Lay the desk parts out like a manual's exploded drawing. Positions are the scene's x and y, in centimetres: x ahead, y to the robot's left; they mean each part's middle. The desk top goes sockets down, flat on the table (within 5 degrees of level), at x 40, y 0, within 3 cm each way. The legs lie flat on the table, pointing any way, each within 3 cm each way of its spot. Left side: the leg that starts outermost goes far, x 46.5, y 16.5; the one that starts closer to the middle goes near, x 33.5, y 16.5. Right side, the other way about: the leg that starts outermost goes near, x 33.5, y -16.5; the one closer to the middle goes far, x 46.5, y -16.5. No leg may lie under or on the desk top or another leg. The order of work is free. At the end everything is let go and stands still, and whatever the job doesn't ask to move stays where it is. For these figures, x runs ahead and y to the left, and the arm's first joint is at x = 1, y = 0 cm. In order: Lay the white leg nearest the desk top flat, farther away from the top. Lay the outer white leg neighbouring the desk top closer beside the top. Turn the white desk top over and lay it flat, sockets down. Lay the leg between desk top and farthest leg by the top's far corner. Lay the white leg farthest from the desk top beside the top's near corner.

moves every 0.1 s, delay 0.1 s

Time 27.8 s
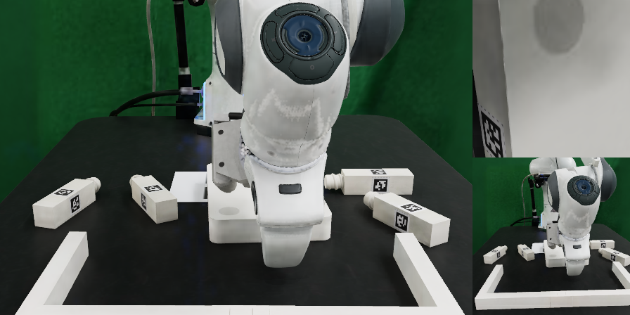C518 R509569413496576565495435576079e492445462

R501501488
R500501495
R499501498
hold
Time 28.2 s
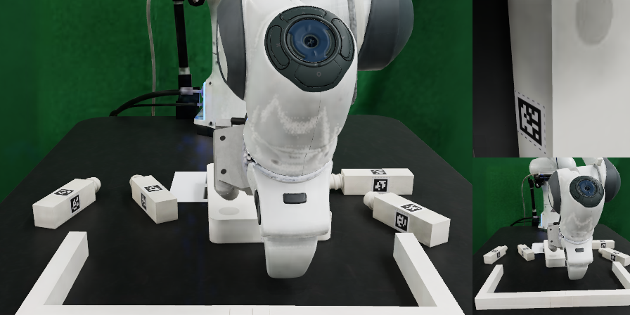C518 R510569409496576565495435576079e493447460

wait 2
R499493500
R500485500
R499473501496500501500
R498467503493501501500
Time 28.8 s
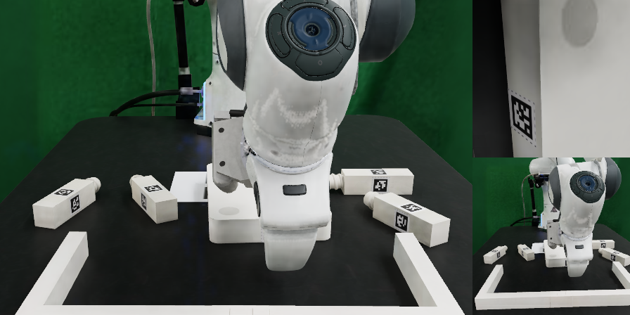C518 R509565408495576565495435576079e493445462

R486478512485510505477
R474493519478518509477
R457504532473528511488
R451502538472536513500
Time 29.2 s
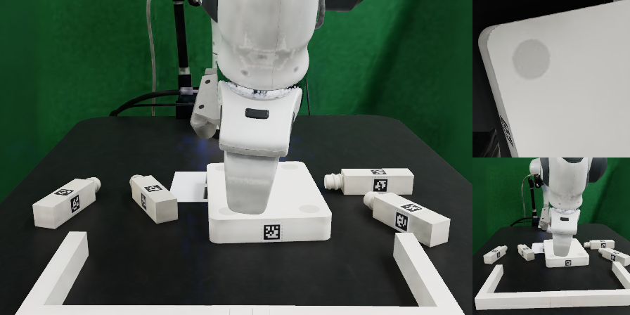C518 R502558412497589545518456588057e493430475

R448504540472540510500
R449509539473541507500
R454516535480537503500
R458518530486532501500
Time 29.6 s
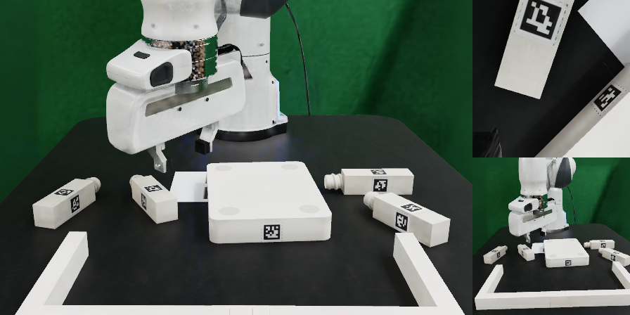C518 R480560428499600509572494569057e491418492

R476513516493520500500
R489508509497510500500
R499502502500504500500
hold
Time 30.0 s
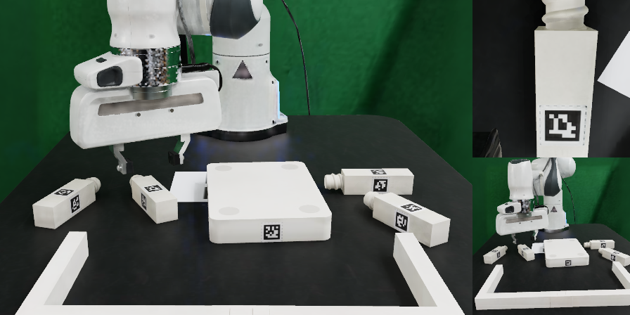C518 R470565435500600500588500547057e487419492

hold
hold
R501511501
R501522501
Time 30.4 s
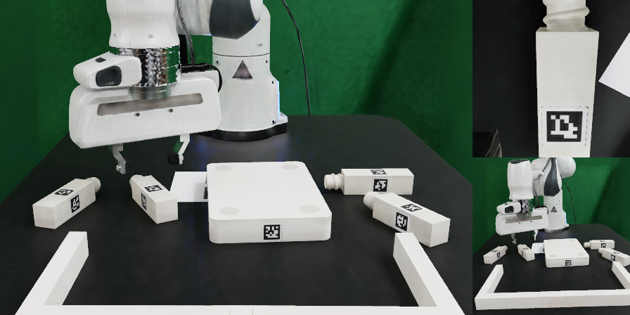C518 R470566435499600500588500547057e487420490

R501532500
R499533498
R499518498
R500506499
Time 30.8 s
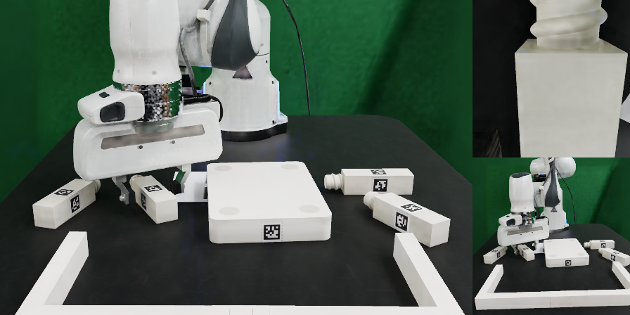C518 R470577435500600500588500547057e484426481

R500498500
hold
hold
hold
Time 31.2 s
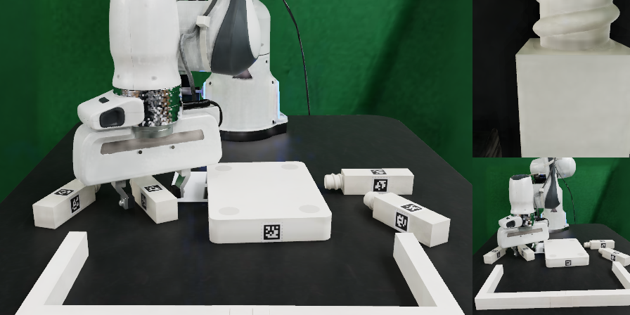C518 R470578435499600500588501547057e484427480

hold
R501500500500501500460
R501500500500501500460
R500500500500500500460
R500500500500500500471
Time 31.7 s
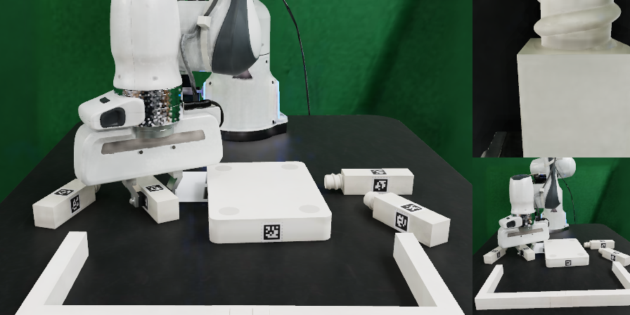C518 R471578435499600500588500547030e484427480

R500492500500500500471
R500483500500500500471
R500469493500505500490
R499462486500510500490
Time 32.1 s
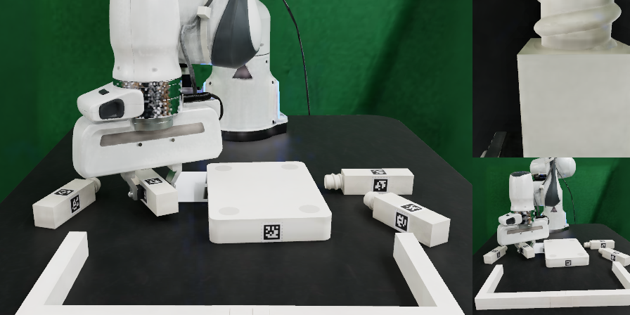C518 R470573434499600500589501545030e485425483

R498475466500520499490
R498491452501528499490
R498511448501527499490
R498517455501524500490
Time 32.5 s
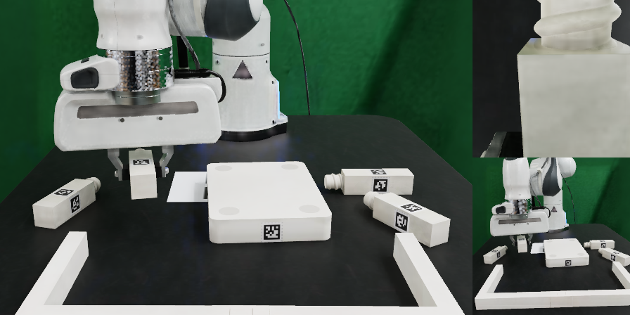C518 R469565419500600500599501514030e488423485

R497515476500514500490
R499510490500505500490
R500503499
hold
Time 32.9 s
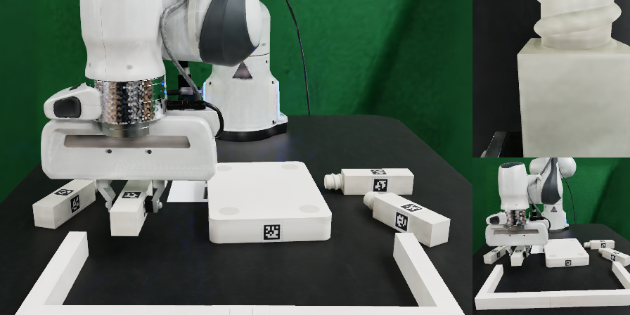C518 R468570410499600500600501496030e489429476

hold
hold
R500507500
R500514500
R500518499
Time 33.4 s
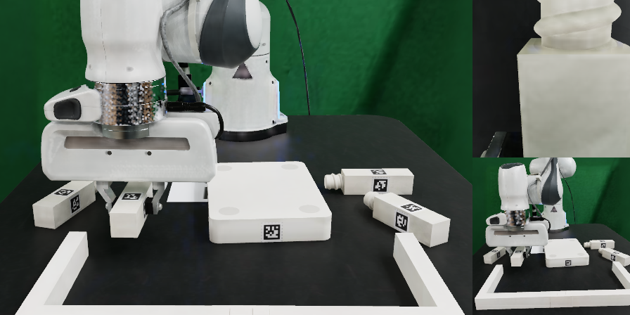C518 R468572410499600500600501496030e488430476

R500517498
R499509499
R499505500
R499501500500500500525
